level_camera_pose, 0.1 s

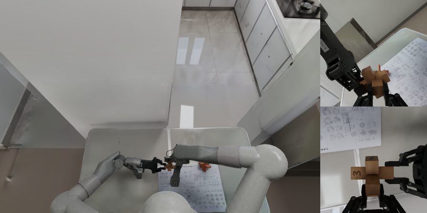R 58 1132 258, -18 98 9, -98 -18 -1, 18. L 21 1142 229, 99 8 -9, -12 55 -83, 17. Camera 1342, 0 88 48, 100 0 0
R515783315482598509402482499018 L505785307599508491488555417017

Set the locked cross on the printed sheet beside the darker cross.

R514785315481598491402481500003 L505786308599509489486566426003
